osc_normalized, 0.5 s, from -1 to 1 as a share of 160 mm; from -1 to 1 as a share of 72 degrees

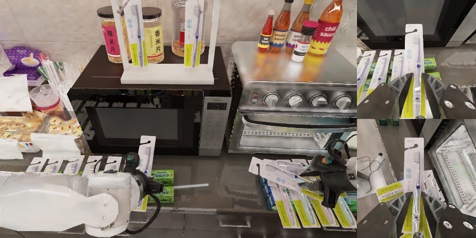R 447 -372 148, 43 28 -85, 88 -35 33, 20. L 433 84 127, 66 -4 -75, -4 -100 2, 21. Camera 82 -42 696, 74 5 -68, 6 -100 0

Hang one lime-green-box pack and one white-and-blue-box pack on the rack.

[0.114, 0.643, 0.218, 0.209, -0.246, -0.169, 1.00, 0.097, 0.015, 0.208, -0.055, -0.297, -0.082, 1.00]
